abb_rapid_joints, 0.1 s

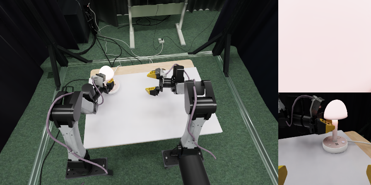R joints -5 112 55 24 -81 -31, 403 -122 145, 23 97 -8, 97 -23 -3, 94. L joints -7 122 46 71 25 2, 491 122 109, 84 -53 -8, -53 -85 -1, 53. Camera -92 -31 850, 52 -4 -85, -11 -99 -3
T_ROB_R: MoveAbsJ [-5.3,112.4,55.3,23.9,-80.6,-31.1], vmax, fine, tool0;
T_ROB_R: g_MoveTo 94.0;
T_ROB_L: MoveAbsJ [-6.6,122.2,46.4,70.6,25.3,2.1], vmax, fine, tool0;
T_ROB_L: g_MoveTo 53.1;

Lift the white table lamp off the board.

T_ROB_L: MoveAbsJ [-7.1,122.7,46.3,70.8,23.3,1.9], vmax, fine, tool0;
T_ROB_L: g_MoveTo 52.0;
